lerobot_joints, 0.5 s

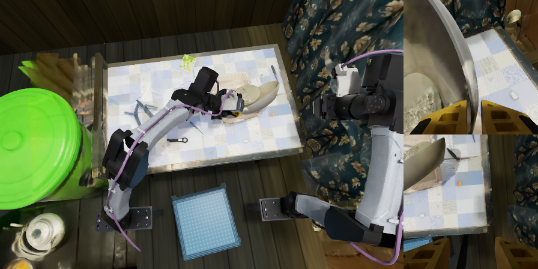R joints -13 79 100 -85 -5 -12, 276 -357 313, 46 0 -89, 0 -100 0, 34. L joints -40 126 102 -22 47 48, 347 -137 156, -11 -86 -49, -96 21 -17, 7. Camera 32 5 876, 31 -1 -95, -6 -100 -1
{"right_j1.pos": -12.7, "right_j2.pos": 78.5, "right_j3.pos": 99.8, "right_j4.pos": -84.8, "right_j5.pos": -5.4, "right_j6.pos": -11.7, "right_grip.pos": 37, "left_j1.pos": -39.7, "left_j2.pos": 126.1, "left_j3.pos": 102.2, "left_j4.pos": -22.1, "left_j5.pos": 47.1, "left_j6.pos": 48.2, "left_grip.pos": 8}

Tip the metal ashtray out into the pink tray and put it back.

{"right_j1.pos": -12.7, "right_j2.pos": 78.5, "right_j3.pos": 99.8, "right_j4.pos": -84.8, "right_j5.pos": -5.4, "right_j6.pos": -11.7, "right_grip.pos": 37, "left_j1.pos": -35.2, "left_j2.pos": 128.1, "left_j3.pos": 101.3, "left_j4.pos": -10.9, "left_j5.pos": 65.3, "left_j6.pos": 35.4, "left_grip.pos": 0}
